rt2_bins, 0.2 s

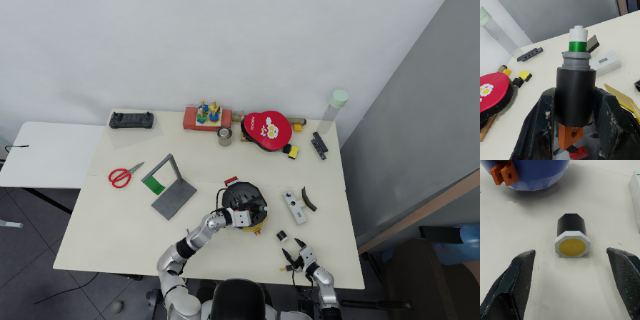R 259 -184 38, 71 62 -34, 65 -76 -2, 61. L 346 -33 189, 44 -85 -29, -83 -26 -49, 28. Camera 46 19 1061, 49 2 -87, 7 -100 2

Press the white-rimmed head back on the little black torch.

0 128 128 127 128 128 128 63 128 128 128 128 128 128 212
